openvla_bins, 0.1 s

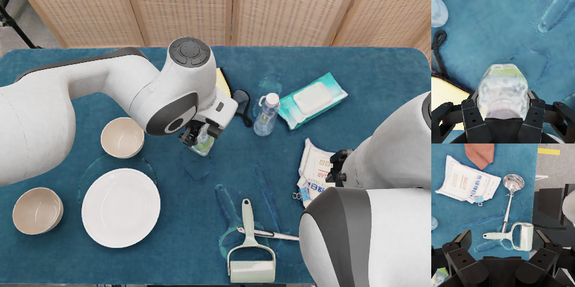R 211 109 567, 1 39 92, 2 92 -39, 85. L -41 -33 837, 0 36 93, -49 81 -32, 55. Camera 874, 0 -36 -93

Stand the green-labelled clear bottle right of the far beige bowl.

128 128 128 128 128 128 255 128 124 118 128 129 128 46
